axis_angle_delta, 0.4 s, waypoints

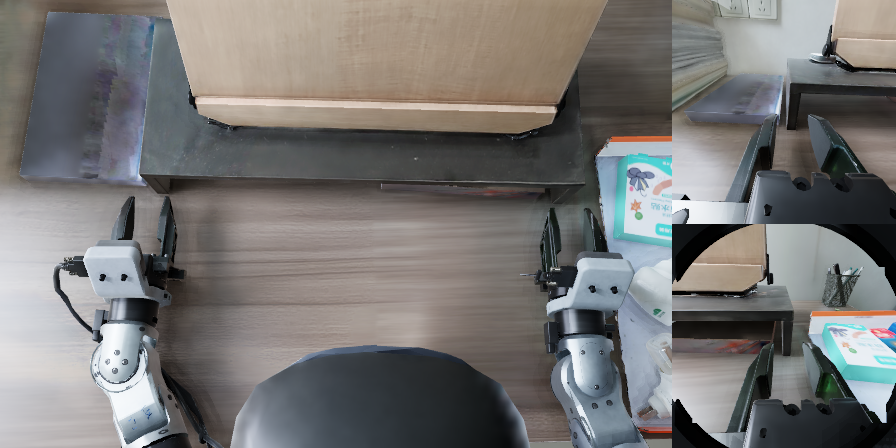R 286 -222 39, 99 -2 -11, -2 -100 0, 32. L 290 235 41, 99 -2 -10, -2 -100 2, 33. Camera 106 29 712, 24 0 -97, 2 -100 0

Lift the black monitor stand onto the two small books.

right position: -0.1 -0.2 -0.1; rotation: 0.10 -0.71 -0.70 0.2; gripper: 3.3
left position: 0.0 -0.3 0.0; rotation: 0.26 -0.90 -0.35 0.6
